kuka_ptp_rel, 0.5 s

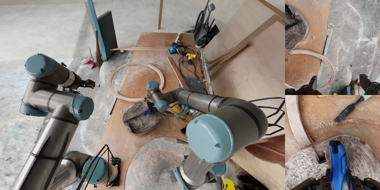R joints 110 -80 118 -129 -90 -90, 410 -21 81, 0 0 -100, -94 -34 0, 34. L joints 73 -126 111 -104 -81 -15, 377 373 432, 50 2 -87, -1 100 1, 88. Camera -93 63 920, 63 -2 -78, -5 -100 -1

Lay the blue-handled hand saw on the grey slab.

R: PTP_REL {A1 -0.01, A2 -0.35, A3 -0.22, A4 0.59, A5 -0.03, A6 0.08}
R: GRIP(51.8)
